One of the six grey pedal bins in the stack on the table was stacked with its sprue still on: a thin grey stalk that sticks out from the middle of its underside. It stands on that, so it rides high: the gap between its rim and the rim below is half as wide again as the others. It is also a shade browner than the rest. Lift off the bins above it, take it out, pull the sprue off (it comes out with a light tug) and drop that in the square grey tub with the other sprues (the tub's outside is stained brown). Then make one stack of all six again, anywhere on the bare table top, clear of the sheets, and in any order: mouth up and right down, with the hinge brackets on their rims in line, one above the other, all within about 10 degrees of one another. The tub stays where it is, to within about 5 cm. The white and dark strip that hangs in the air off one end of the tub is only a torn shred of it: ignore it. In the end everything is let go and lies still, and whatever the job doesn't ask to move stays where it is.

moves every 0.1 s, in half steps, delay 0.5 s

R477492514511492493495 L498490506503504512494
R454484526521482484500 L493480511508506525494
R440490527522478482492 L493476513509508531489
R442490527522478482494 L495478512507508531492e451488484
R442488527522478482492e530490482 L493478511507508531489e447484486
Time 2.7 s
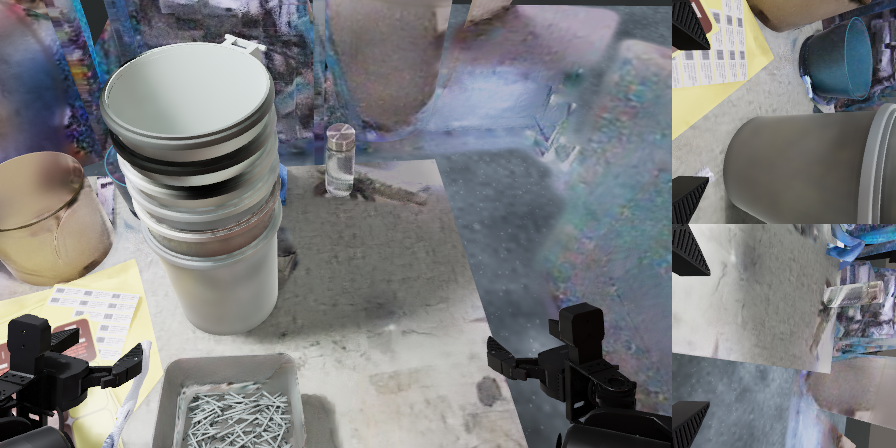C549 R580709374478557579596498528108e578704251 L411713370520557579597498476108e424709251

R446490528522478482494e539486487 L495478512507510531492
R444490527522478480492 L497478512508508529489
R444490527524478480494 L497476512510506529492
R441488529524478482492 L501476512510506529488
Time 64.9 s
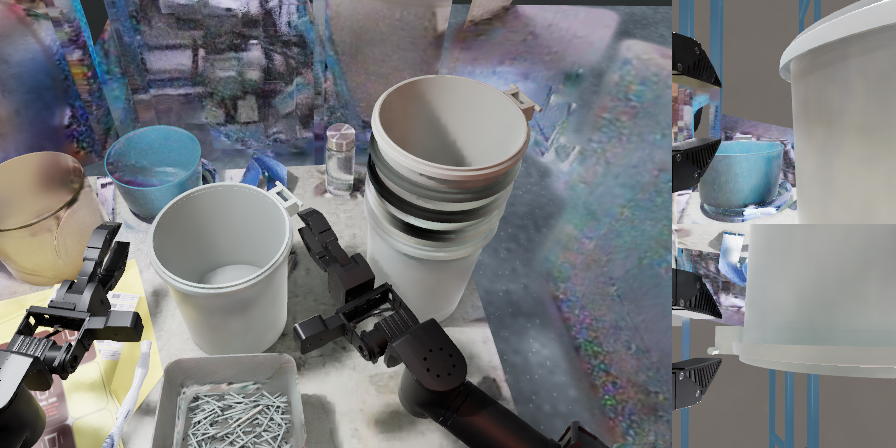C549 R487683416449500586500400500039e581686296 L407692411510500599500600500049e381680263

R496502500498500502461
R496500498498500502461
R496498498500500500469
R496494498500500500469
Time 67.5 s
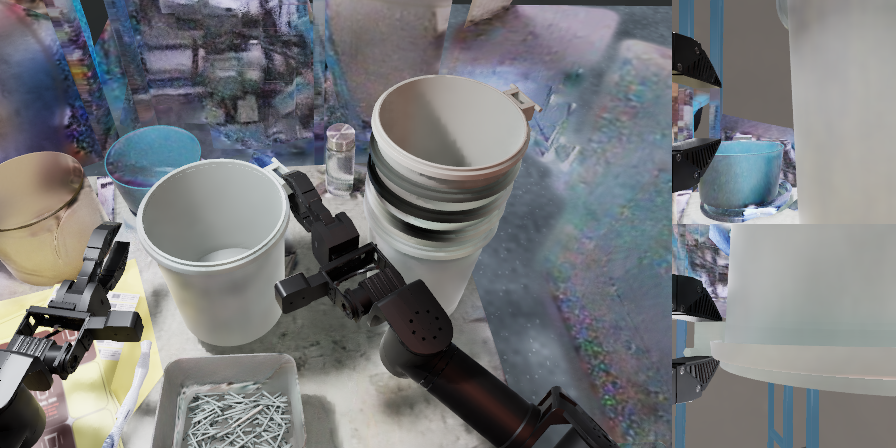C549 R483668422449501586499400501032e576680304 L407692411510500599500600500049e381680263

R516372503504506502490
R514374503504506502490
R512374501502506500490
R514372501
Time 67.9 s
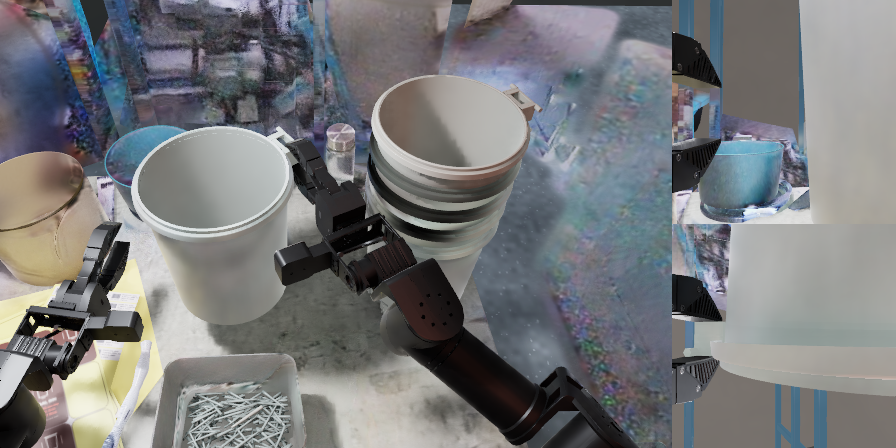C549 R486646423453502588499400502032e576675308 L407692411510500599500600500049e381680263

R516370501504504500490
R520374506502506500490
R528378506502508502490
R536378505502506502490
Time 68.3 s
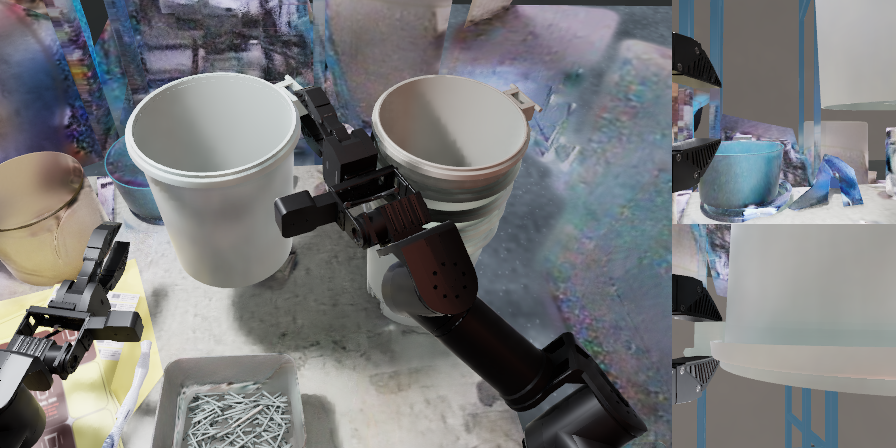C549 R490623424457502590500400502032e574665315 L407692411510500599500600500049e381680263

R552388506502506500490
R562390507502506500490
R578404508
R588410509502506500490
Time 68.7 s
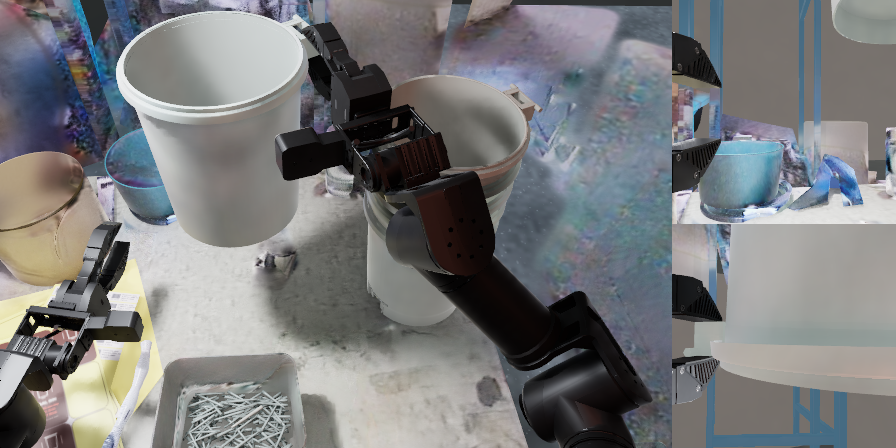C549 R494598425461501592500400501032e572652321 L407692411510500599500600500049e381680263

R587430511500506500490
R578446508
R572458508500504500490
R572464508
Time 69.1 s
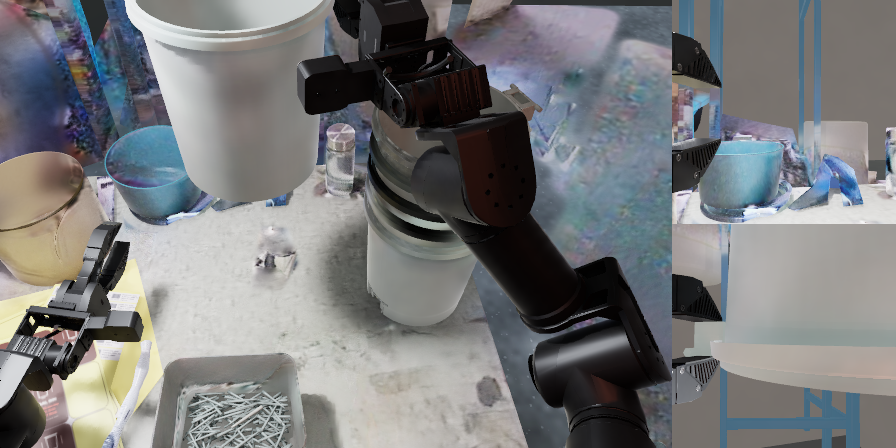C549 R505576426463501593500400501032e574640323 L407692411510500599500600500049e381680263

R568470508
R572472508
R574472508
R572470506500504500490
